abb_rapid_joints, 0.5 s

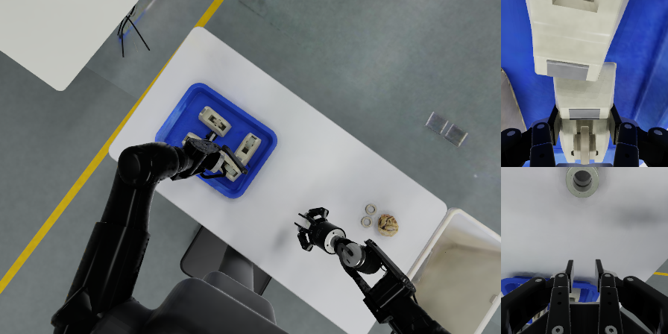R joints 71 -20 -26 79 51 -13 -22, 280 -65 128, -6 42 -91, -99 -14 0, 29. L joints -66 14 47 -62 -49 35 18, 289 356 31, 0 34 -94, -100 1 0, 50. Camera 306 148 1003, 3 2 -100, 56 -83 0
T_ROB_R: MoveAbsJ [70.9,-19.8,-25.8,79.3,51.0,-12.6,-22.2], vmax, fine, tool0;
T_ROB_R: g_MoveTo 29.0;
T_ROB_L: MoveAbsJ [-66.0,13.8,47.1,-61.6,-49.3,34.9,18.3], vmax, fine, tool0;
T_ROB_L: g_MoveTo 49.6;

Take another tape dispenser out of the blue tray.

T_ROB_R: g_MoveTo 29.5;
T_ROB_L: MoveAbsJ [-72.7,18.9,46.8,-72.0,-49.3,37.6,18.2], vmax, fine, tool0;
T_ROB_L: g_MoveTo 7.1;
